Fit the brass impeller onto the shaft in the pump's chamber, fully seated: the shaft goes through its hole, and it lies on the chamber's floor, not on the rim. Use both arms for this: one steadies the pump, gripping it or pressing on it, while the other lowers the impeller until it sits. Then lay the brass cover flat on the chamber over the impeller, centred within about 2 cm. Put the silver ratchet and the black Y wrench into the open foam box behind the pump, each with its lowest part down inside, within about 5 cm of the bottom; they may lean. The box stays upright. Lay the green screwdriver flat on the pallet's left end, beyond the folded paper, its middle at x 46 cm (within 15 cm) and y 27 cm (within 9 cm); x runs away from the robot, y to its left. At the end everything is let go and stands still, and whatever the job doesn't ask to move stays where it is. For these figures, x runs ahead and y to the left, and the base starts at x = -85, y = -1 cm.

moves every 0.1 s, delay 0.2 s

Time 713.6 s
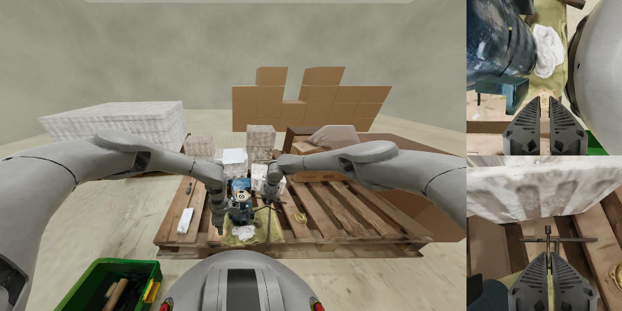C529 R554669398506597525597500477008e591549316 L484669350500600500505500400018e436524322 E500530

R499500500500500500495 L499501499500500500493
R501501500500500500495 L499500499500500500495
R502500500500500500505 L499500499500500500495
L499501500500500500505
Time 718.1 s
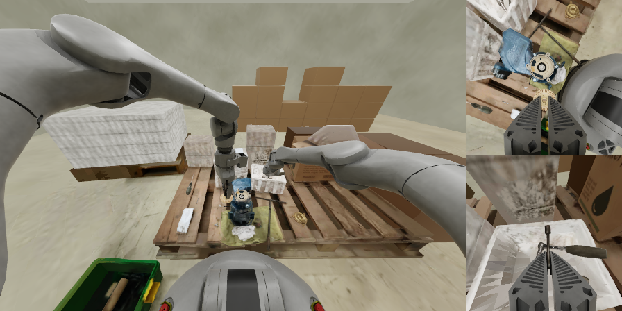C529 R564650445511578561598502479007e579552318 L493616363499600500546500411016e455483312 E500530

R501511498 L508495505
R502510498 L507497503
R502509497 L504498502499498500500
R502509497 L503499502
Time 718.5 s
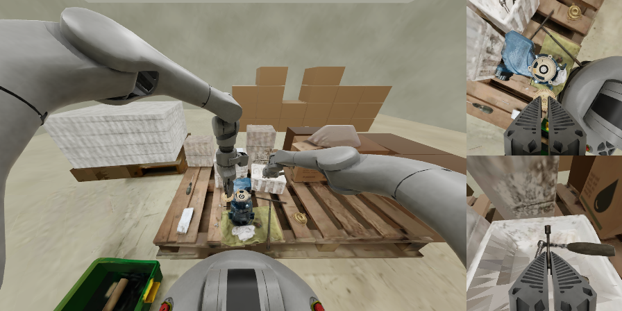C529 R564653445511578561598502479007e576555318 L495615365499600500547501411016e459483312 E500530

R502509498 L502499501
R501508498 L502499500e510496496
R501506497 Le509496496
R501504498 L505497501
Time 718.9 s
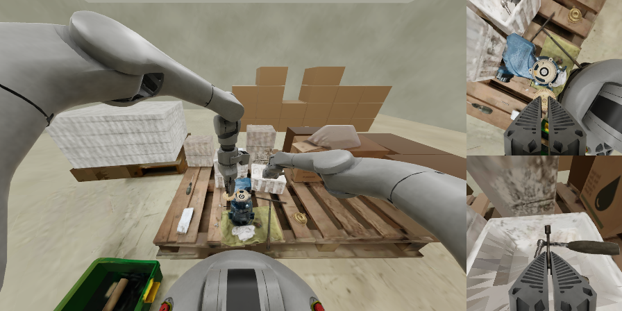C529 R564655445511578561598502479007e574556317 L494616365499600499548500412016e461483312 E500530

R502504498 L504498500
R502503498 L503499499
R502503497
R501503498
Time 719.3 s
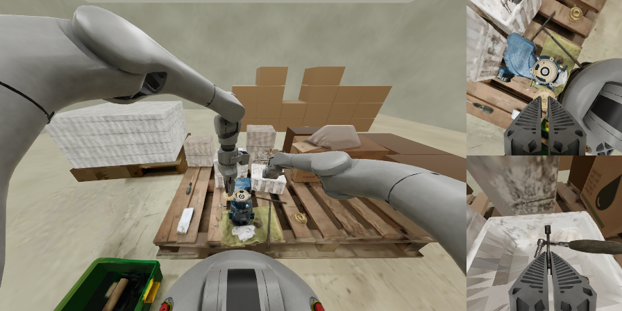C529 R564655445511578561598502480007e573557317 L495615366499600500548500412016e462483311 E500530

R502500501
hold
hold
hold
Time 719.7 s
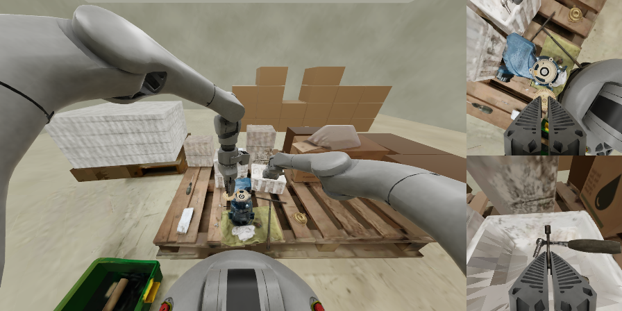C529 R565656445512578561598501480007e573557317 L496615365499600499548500412016e462483311 E500530

hold
R500501499500500500517e504498500 L500499500500500500507
R500500499500500500517e504498500
R498497502501501501512
R501497502
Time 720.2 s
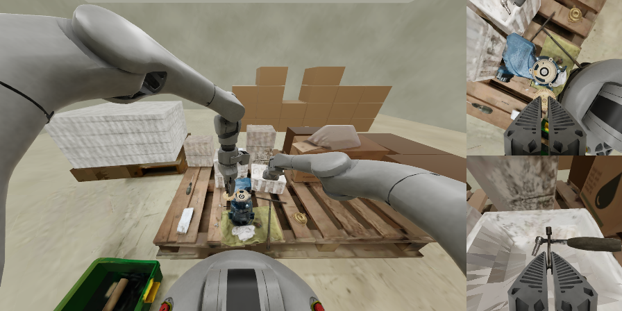C529 R564657444512579560598501480021e574557317 L496615365499600499548500412016e462482311 E500530

hold
hold
hold
R500486496 L502500501
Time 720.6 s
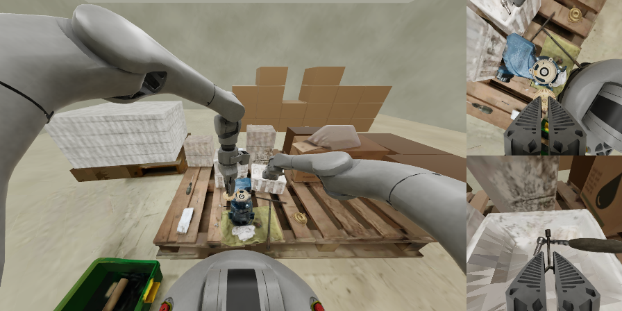C529 R564656444512578561598501480022e577555317 L496615365499600499548500412016e463483311 E500530

R498473491 L505500503
R499463491 L506501503
R500460492 L505502502
R499465494 L503501502
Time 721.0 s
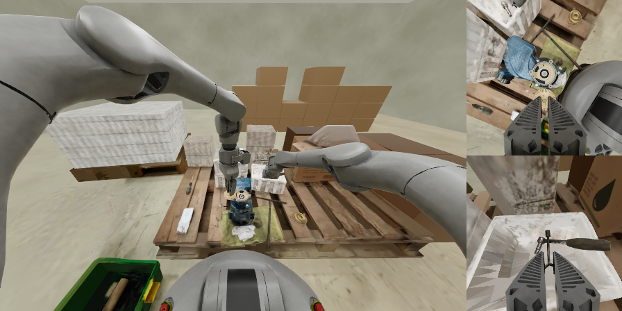C529 R564649441512579561598500480022e584548318 L498615366500600499548500412016e464483311 E500530

R498466493 L502501503
R496465490e522484494 L503501503e510500497
R495462489e522485493 L503501502e512500496
R496474479501496501516 L506500503
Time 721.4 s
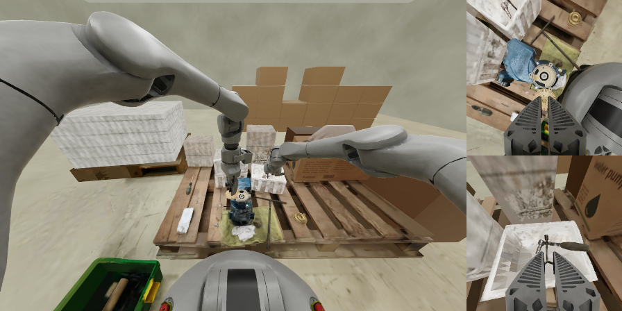C529 R563635437512578561598501479022e594539317 L499615367499600499548500412016e466484311 E500530

R491480472503493501516 L507499503
R492483470504493500509 L505500503
R491487469505493501518 L504502502
R489491468505492501518 L502502502
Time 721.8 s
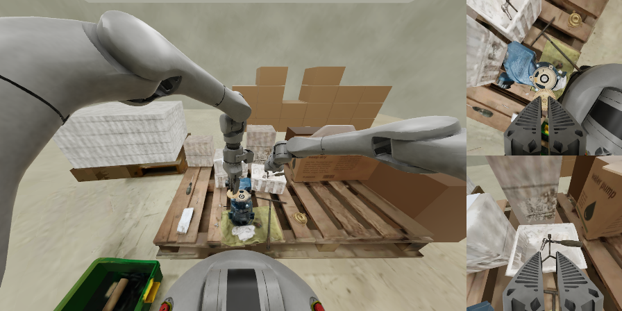C529 R559627427507577564599502487037e606534311 L502615368500600499548500412016e470485310 E500530

R489493466504492501510 L502501502
R494495480502496501500 L501501502
R494494481503496501518 L501501502
R491493473504493500518 L501501502
